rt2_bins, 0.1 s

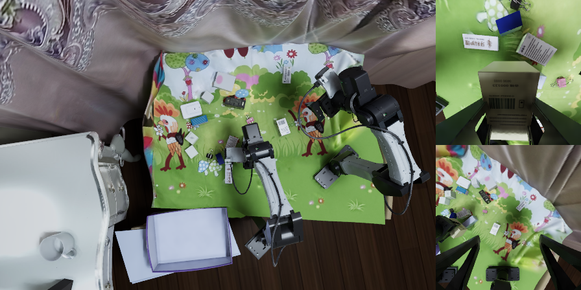R 276 -239 327, 50 -1 -86, -1 -100 0, 98. L 289 39 100, 4 6 -100, 76 -65 -1, 43. Camera 335 159 1288, 6 -6 -100, -70 -71 0

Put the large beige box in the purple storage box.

0 128 128 128 128 128 128 0 127 139 128 128 128 129 159
